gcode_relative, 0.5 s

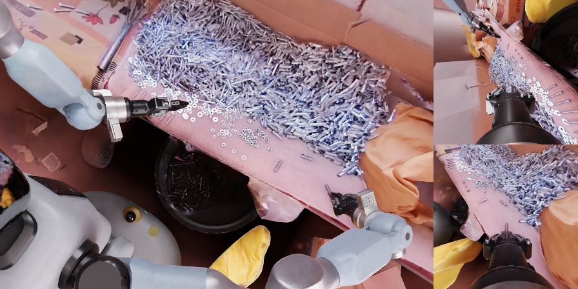R 514 -577 12, 31 40 -86, 79 -61 0, 9. L 494 -48 149, 66 -64 -39, -18 36 -91, 21. Camera 134 -373 1231, 26 16 -95, 51 -86 0

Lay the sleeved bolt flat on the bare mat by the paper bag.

T1 G91 G1 X-0.3 Y0.2 Z0.1 A0.0 B0.0 C-0.2 S26.2
T2 G91 G1 X0.0 Y0.0 Z0.0 A0.0 B0.0 C0.0 S21.5
